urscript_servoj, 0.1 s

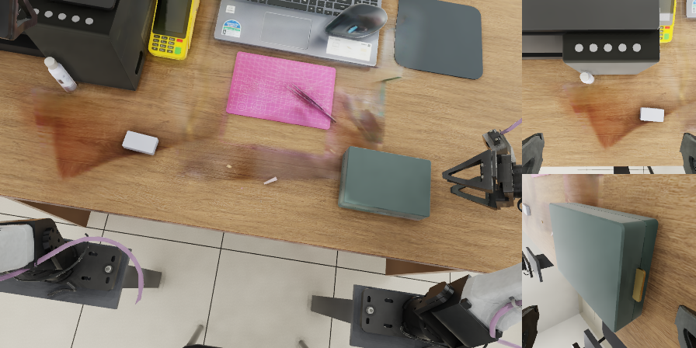R joints -37 118 68 -77 -40 -52, 242 -357 76, 1 79 -61, 3 -61 -79, 90. L joints 13 74 90 -80 6 12, 272 354 316, 45 -1 -89, -1 -100 0, 90. Camera 3 11 705, 30 -2 -95, 15 -99 7
servoj([-0.6458, 2.0577, 1.1820, -1.3505, -0.6915, -0.9086]) # right
rq_move(0) # right
servoj([0.2278, 1.2954, 1.5763, -1.3918, 0.1108, 0.2094]) # left
rq_move(0) # left

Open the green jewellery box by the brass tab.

servoj([-0.6479, 2.0642, 1.1844, -1.4090, -0.7074, -0.9172]) # right
